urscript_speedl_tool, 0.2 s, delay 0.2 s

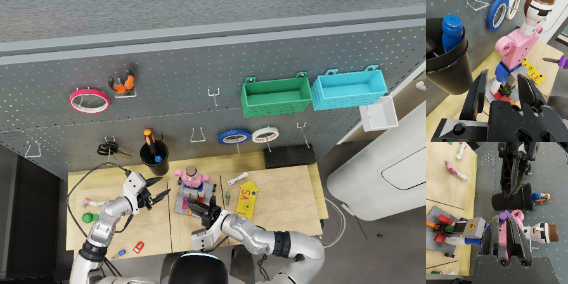R -57 942 171, -81 35 47, -3 -82 57, 9. L -139 961 232, 73 42 55, 60 0 -80, 40. Camera 1257, 1 93 36, 100 -1 0

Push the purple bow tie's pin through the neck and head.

speedl(in_tool([-0.014, 0.013, 0.011, 0.11, -0.30, -0.76]), a=5) # right
rq_move(255) # right
speedl(in_tool([0.000, 0.000, 0.000, 0.00, 0.00, 0.00]), a=5) # left
rq_move(128) # left
